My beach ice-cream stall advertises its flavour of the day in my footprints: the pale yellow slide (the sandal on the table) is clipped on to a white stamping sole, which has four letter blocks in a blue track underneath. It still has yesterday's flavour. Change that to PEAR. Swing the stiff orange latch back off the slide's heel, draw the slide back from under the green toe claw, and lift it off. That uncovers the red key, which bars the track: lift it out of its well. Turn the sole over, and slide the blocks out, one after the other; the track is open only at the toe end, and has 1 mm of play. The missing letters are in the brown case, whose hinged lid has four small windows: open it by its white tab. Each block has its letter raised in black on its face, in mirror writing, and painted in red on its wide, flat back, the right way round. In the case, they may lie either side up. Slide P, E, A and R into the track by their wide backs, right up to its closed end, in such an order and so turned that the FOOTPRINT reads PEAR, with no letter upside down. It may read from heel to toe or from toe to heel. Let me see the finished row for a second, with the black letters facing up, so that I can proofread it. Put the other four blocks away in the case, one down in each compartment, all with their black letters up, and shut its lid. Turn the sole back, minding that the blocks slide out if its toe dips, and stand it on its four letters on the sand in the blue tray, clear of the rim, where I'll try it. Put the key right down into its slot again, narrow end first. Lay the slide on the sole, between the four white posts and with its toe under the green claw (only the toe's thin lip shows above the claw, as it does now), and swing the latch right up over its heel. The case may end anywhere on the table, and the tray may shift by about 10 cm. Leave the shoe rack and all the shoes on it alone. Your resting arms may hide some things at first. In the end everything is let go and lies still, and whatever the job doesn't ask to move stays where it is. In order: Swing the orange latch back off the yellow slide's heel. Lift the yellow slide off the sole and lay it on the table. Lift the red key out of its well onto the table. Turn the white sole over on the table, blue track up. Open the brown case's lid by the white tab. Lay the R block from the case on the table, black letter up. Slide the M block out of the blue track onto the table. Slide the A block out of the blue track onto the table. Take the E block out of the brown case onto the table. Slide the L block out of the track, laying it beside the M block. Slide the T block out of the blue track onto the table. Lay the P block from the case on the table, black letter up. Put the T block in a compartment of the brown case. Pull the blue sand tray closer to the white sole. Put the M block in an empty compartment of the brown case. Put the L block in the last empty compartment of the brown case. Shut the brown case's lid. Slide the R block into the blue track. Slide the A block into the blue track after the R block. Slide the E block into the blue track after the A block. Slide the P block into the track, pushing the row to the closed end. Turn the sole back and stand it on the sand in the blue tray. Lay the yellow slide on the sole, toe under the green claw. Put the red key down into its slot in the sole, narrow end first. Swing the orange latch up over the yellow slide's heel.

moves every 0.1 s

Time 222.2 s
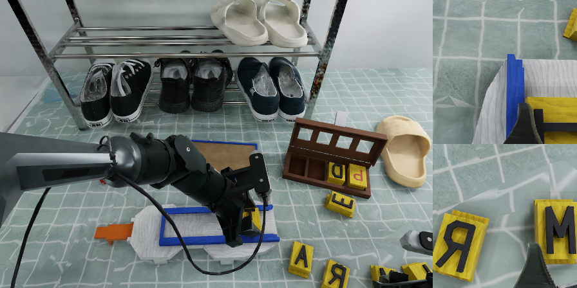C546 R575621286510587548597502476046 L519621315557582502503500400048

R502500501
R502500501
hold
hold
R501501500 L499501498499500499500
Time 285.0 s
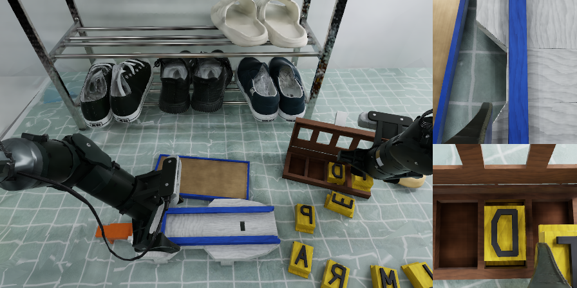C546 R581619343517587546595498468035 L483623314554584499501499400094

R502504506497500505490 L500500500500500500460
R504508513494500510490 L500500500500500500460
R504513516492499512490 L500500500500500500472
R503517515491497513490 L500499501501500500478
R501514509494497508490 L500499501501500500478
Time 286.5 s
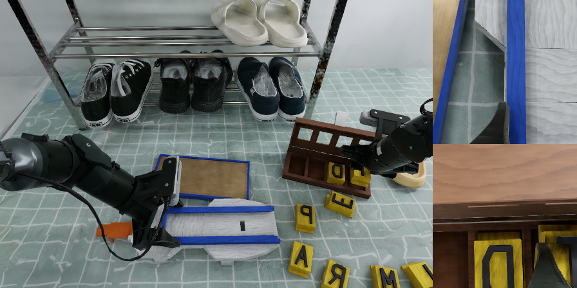C546 R585624350514589544594502466035 L483623314555584499500499400074

R495512497503499494490
R495512497501498496490
R495510497500497498490
R496510497
R496509497
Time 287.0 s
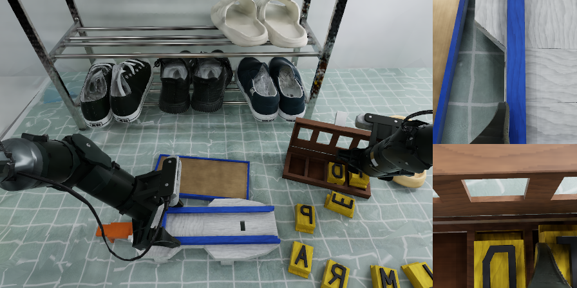C546 R584625350518586547594498466035 L483623314555584499500499400074

R496509497
R496509497
R496509497498498500490
R496508497
R497508497
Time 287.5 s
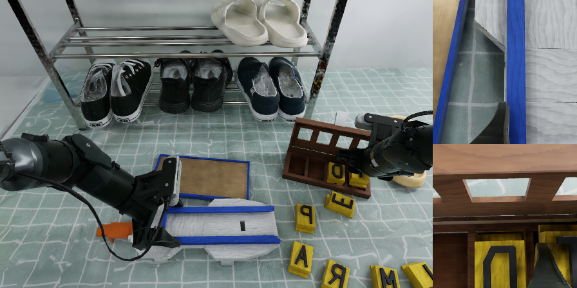C546 R584625350518586547594498467035 L483623314555584499500499400074

R498507497
R498507497
R498507497
R498506497
R498507497
R498507497
R498506497
R498507497
R498507497
R498507497
R498495495
R497483494
R496482490
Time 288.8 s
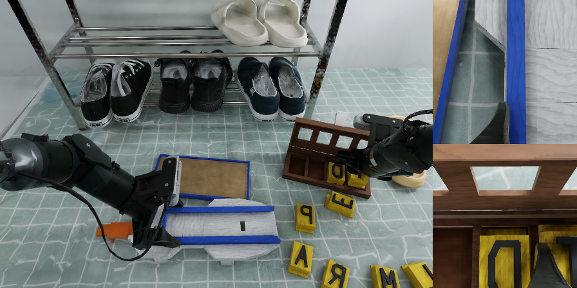C546 R583625349516587546595499469035 L483623314555584499500499400074

R497481489
R499481492
R500483492
R500485492
R501485492
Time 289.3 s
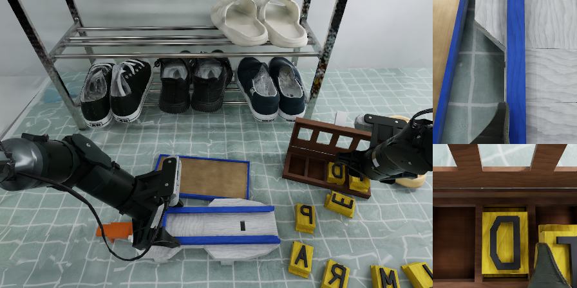C546 R582623345517588545595498469035 L483623314555584499500499400074

R501485493
R501486494
R501487497
R502489499
R502489500
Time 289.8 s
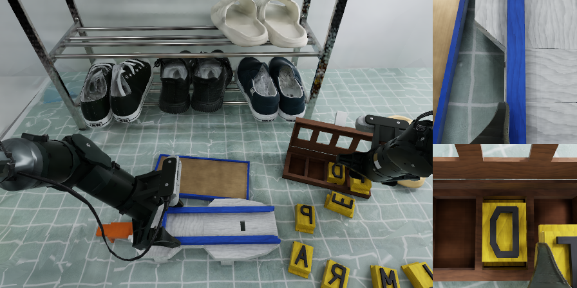C546 R581621343517588545595497469035 L483623314555584499500499400074

R502489500
R502489500
R502491500
R501494501
R500496502
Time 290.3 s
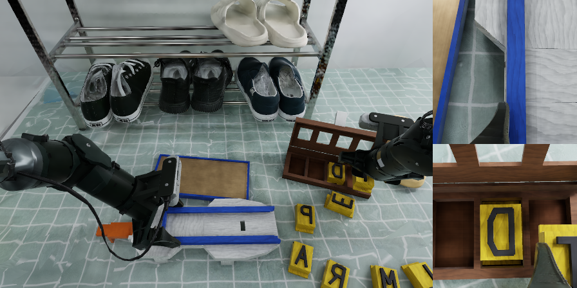C546 R582619343518587545594498467035 L483623314555584499500499400074

R500498502
R500498502
R500498502
R500499501
hold
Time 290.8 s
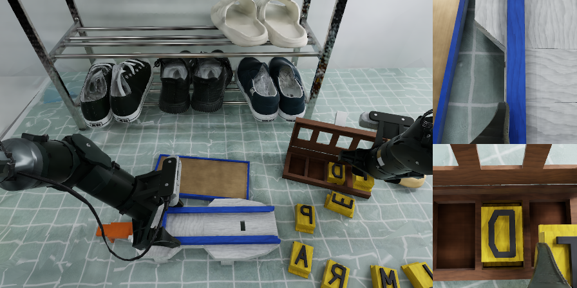C546 R582619343518587546595498468035 L483623314555584499500499400074

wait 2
R501504507497500505490
R502508513494499510490
R503512516492499513490
R503516516491498513490
R502513510494499508490
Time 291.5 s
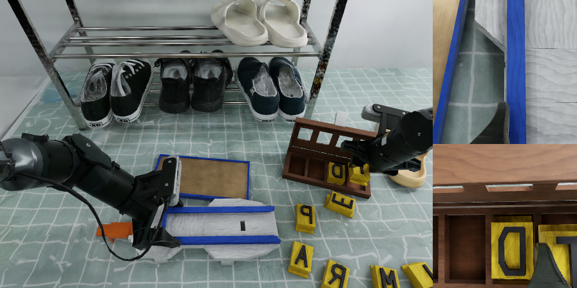C546 R582620348506591541595508468035 L483623314555584499500499400074

R502510504496499504490
R502511500
R504514500
R505513502
R506511505500501499490
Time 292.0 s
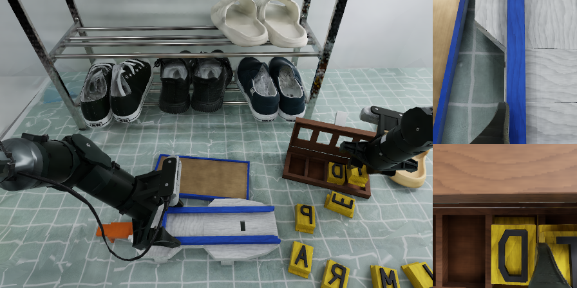C546 R582623349502593537595510470035 L483623314555584499500499400074

R507509506
R508507507502502498490
R506506505505502493490
R502507503508502489490
R499508499508501489490
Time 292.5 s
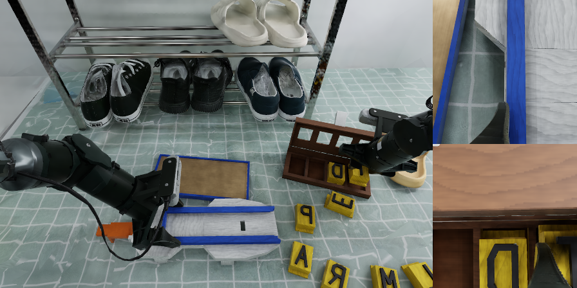C546 R584625350511590542595503468035 L483623314555584499500499400074

R497509498506500492490
R497509497503500495490
R497510496
R498509496
R499509496
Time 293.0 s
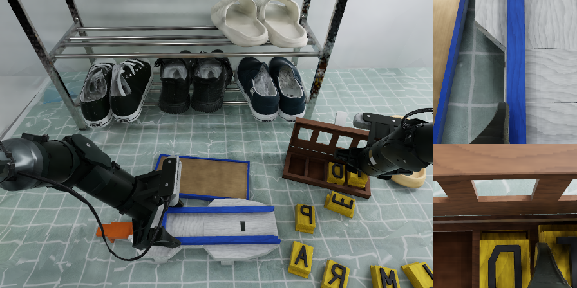C546 R583625350517587547595499468035 L483623314555584499500499400074

R499509496
R499509496
R499509496
R499509496
R499508496
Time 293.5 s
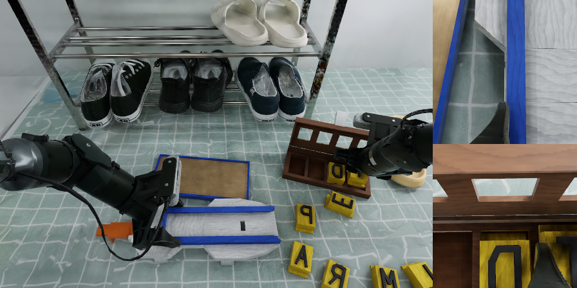C546 R583625350517586547595499468035 L483623314555584499500499400074

R500508496
R500508496
R500507496
R499508496
R499508496
R500507496
R500507496
R500507496
R500507496
R500498497497500500490
R499489498495500501490
R500489496493500506490
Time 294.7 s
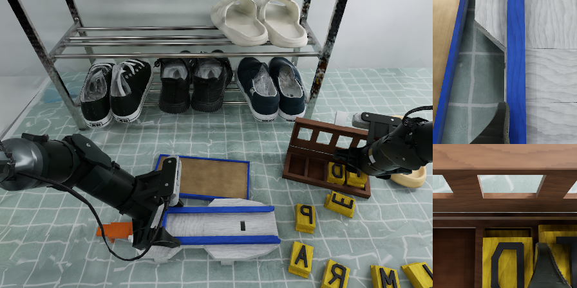C546 R583625350515588545595499469035 L483623314555584499500499400074

R500490496493500511490
R502490498494500512490
R502491499495500511490
R501491500497500507490
R501491502500500504490
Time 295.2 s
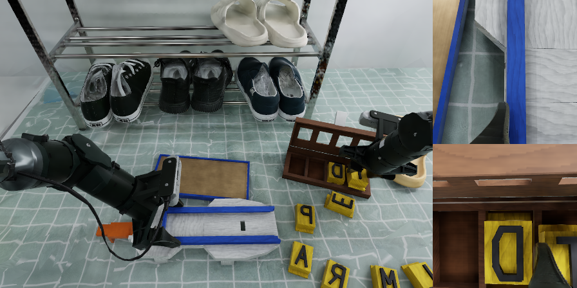C546 R582625348503593536595509469035 L483623314555584499500499400074

R501495503
R502499504
R504499505500500500490
R505499505499500499490
R504501505498501495490
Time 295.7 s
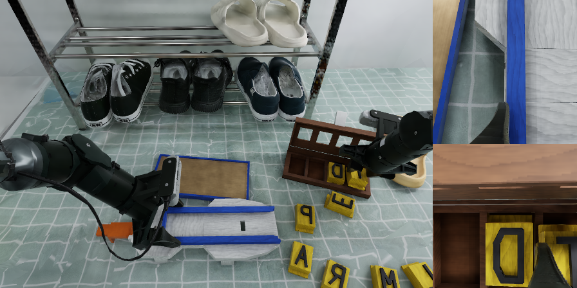C546 R582625349503593536595509470035 L483623314555584499500499400074

R501502503497501492490
R502502505498501492490
R503503506499501494490
R502505503504501494490
R500506499508501493490
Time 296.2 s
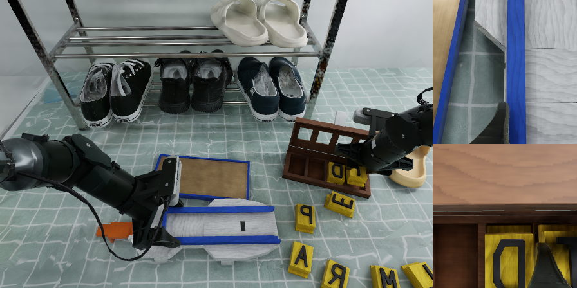C546 R583625350512591539595501469035 L483623314555584499500499400074

R500508497509501494490
R501509496508501496490
R501508496504501498490
R501507496
R502507496
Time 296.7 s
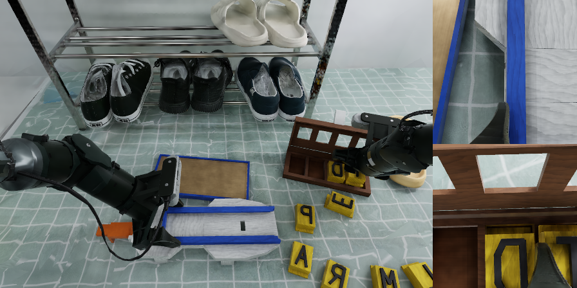C546 R582625351516586548595499469035 L483623314555584499500499400074

R502507496
R502507496
R502507496
R502507496
R502507496
R502507496
R502507496
R502507496
R502507496
R502507496
R502502496
R502497496
R502493496
R503490496
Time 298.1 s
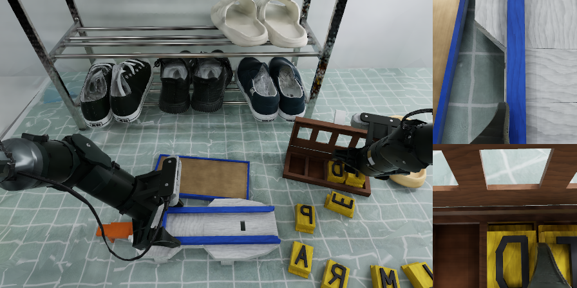C546 R582625350515587547595500470035 L483623314555584499500499400074

R503490497
R503491499
R503491501
R503491502
R503491502
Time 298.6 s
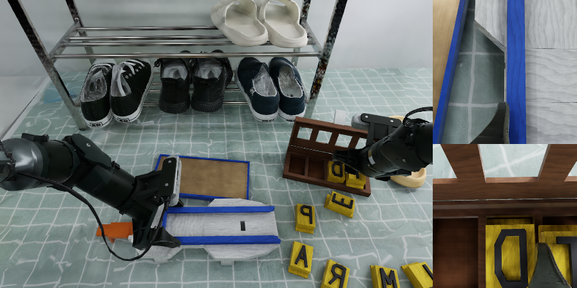C546 R582625349516588545595499469035 L483623314555584499500499400074

R503491502
R502491502
R501492503
R500495504
R500497502
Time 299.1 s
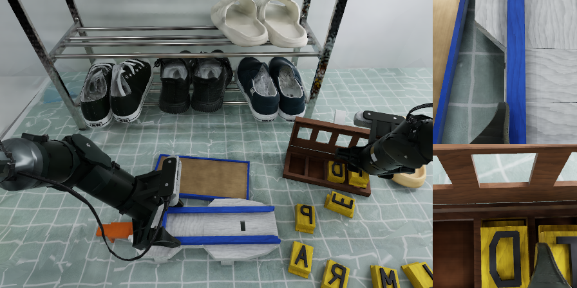C546 R583623349517588545595498468035 L483623314555584499500499400074

hold
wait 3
R501501502501499500490
R502502503501498499490
R502502503
R501502502
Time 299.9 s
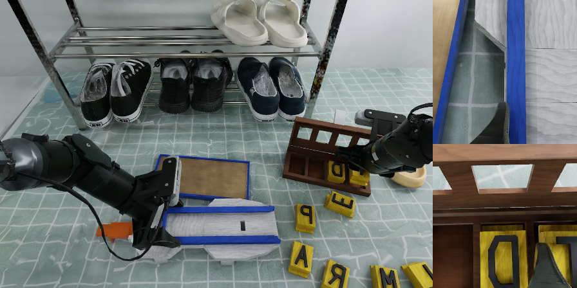C546 R583623350517587546595498469035 L483623314555584499500499400074

R500503501
R500503501
R500503500
R500503500
R500503500
R500504499
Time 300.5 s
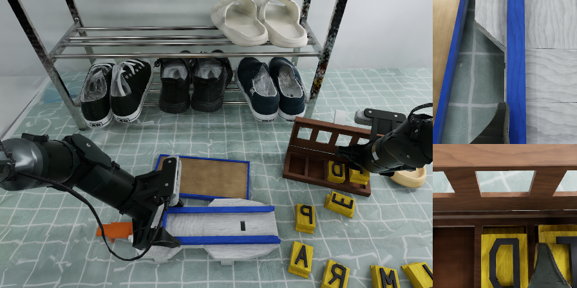C546 R583622350517586547595498470035 L483623314555584499500499400074

R500504499
R500504498
R500503499
R500501499
hold
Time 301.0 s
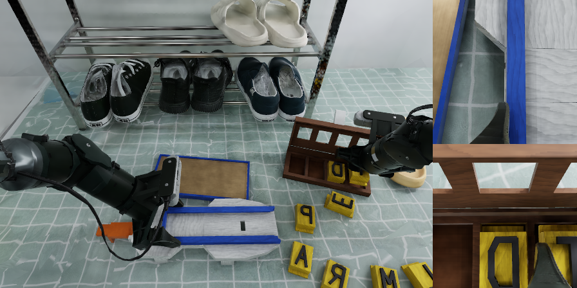C546 R583623350517587547595497470035 L483623314555584499500499400074

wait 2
R500502500
R500503500501500501490
R500503500
R500501501
R500502501
R500504501
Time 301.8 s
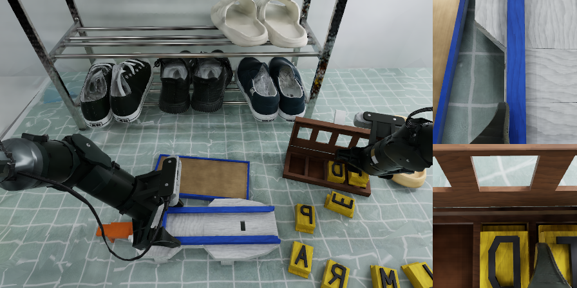C546 R583624350516587547595499470035 L483623314555584499500499400074

R500505501
R500506500
R500507500
R500507500
R500505500
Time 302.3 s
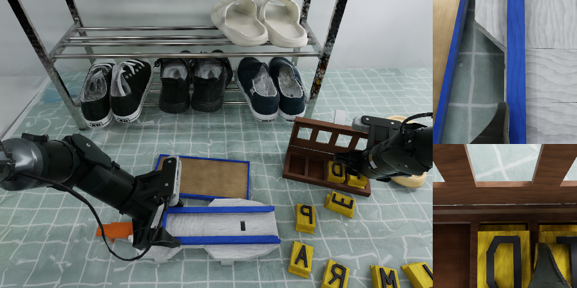C546 R583627350516586547595498470035 L483623314555584499500499400074

R499502500
hold
hold
hold
R499500500500499500514
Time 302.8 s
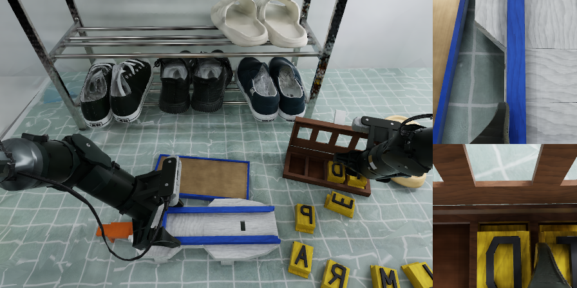C546 R583627350516586548595499470036 L483623314555584499500499400074

R499501500500499500505
hold
hold
hold
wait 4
R500489500
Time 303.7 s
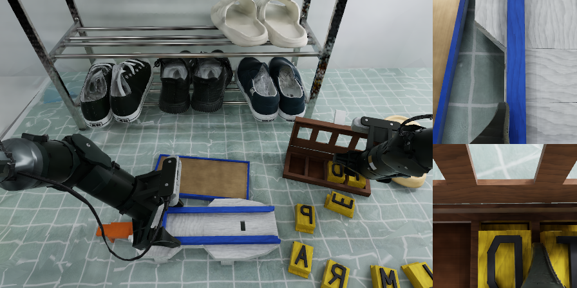C546 R583627350516586548596499471040 L483623314555584499500499400074

R500478500
R500472495
R499468491
R498477477
R496486466
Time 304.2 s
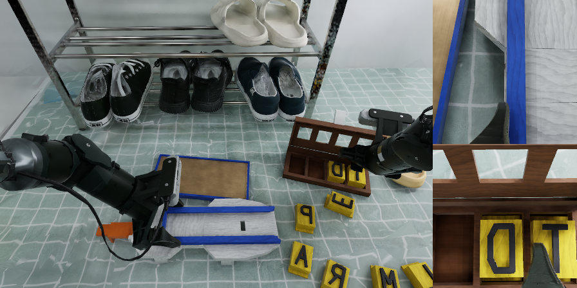C546 R583620346516587548596499471040 L483623314555584499500499400074

R495495457500500500500
R497497469
R498497470
R497497466500500500500
R497498459
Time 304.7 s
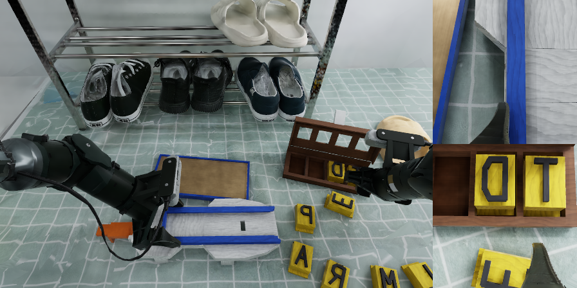C546 R580619331514587548596499473040 L483623314555584499500499400074

R499498469
R500498468500500500500
R499498465
R498499458
R499499469
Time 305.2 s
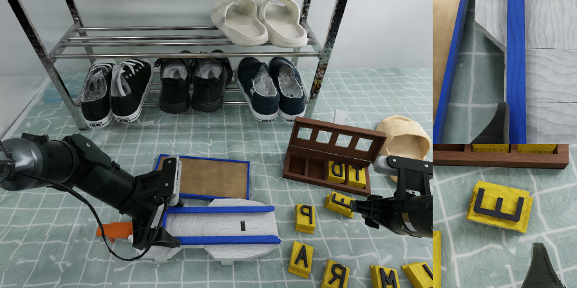C546 R578620316513587547597500475040 L483623314555584499500499400074

R500499469500501500500
R499499466
R499499463
R501500468
R502500474500502499500
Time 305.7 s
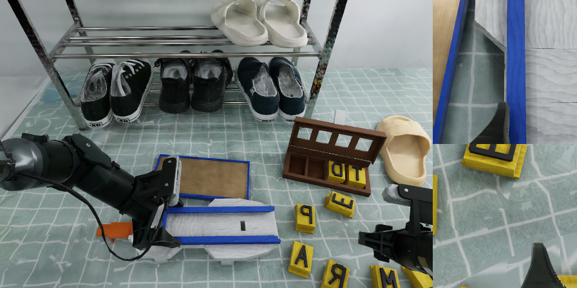C546 R576620303512587548597500476040 L483623314555584499500499400074

R502499478
R502499481
R503499484500502500500
R504499487
R503499488
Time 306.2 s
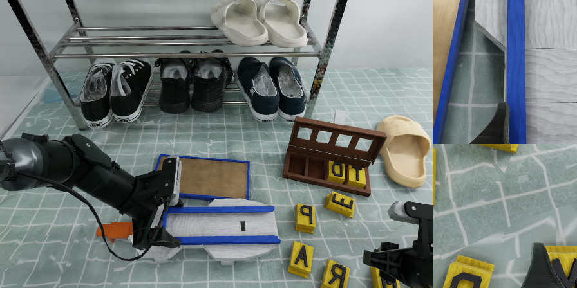C546 R576620296512587548597499477040 L483623314555584499500499400074

R503500488
R503500489
R504500489
R504500491
R504499494
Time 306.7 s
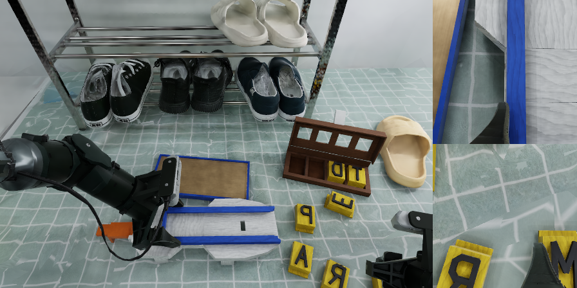C546 R575620293512587549597500477040 L483623314555584499500499400074

R504499496
R504499498
R504499498
R504500498
R503500498
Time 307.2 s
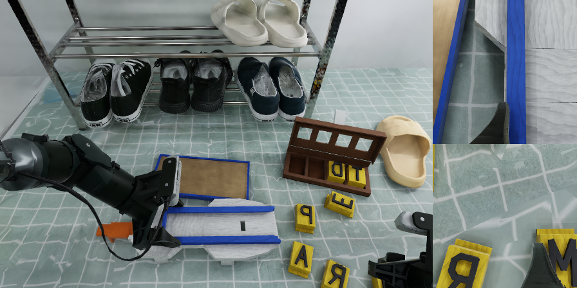C546 R576620292512587549597501476040 L483623314555584499500499400074

R502500499
hold
hold
hold
R500508500500499500509
R500514500500499500509
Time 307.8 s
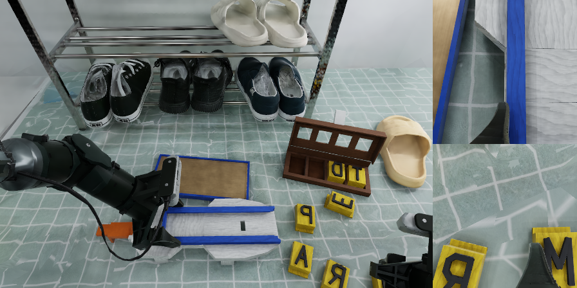C546 R577621292513587548597500474046 L483623314555584499500499400074

R499517501
R497513502
R497511503
R498510502
R498510502
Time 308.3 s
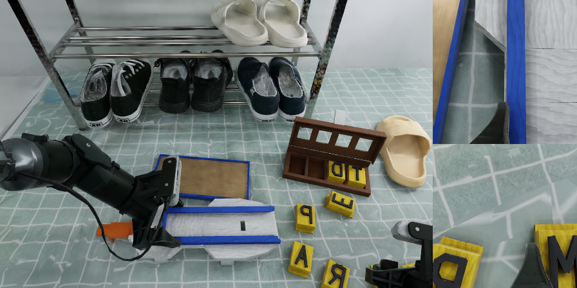C546 R577626292512587548597501475048 L483623314555584499500499400074

R498509502
R498509502
R498509501
R498507501
R498504501
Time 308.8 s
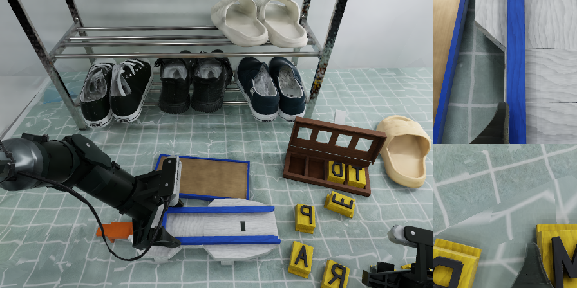C546 R577629292512587549597501474048 L483623314555584499500499400074

R498502501
R498502501
R499502501
R499502500
R499501500
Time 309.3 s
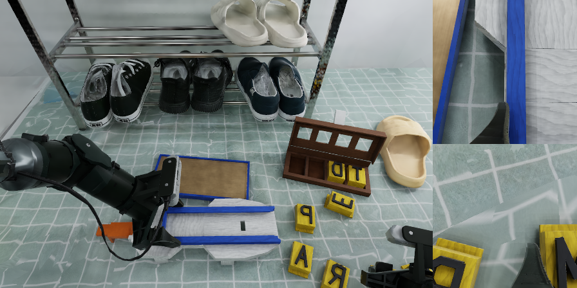C546 R576629292512587549597501475048 L483623314555584499500499400074

hold
hold
hold
hold
R500500500500500500460
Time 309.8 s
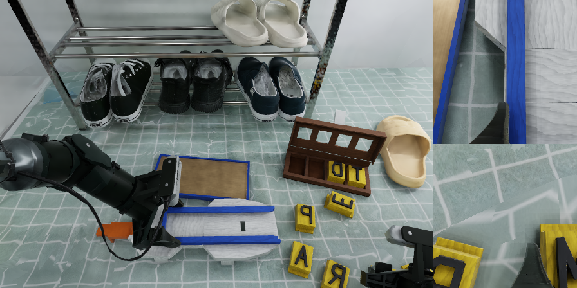C546 R576629292512587549597501476042 L483623314555584499500499400074

R500500500500500500460
R500500500500500500465
R500500500500500500465
R500500500500500500465
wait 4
R499482502
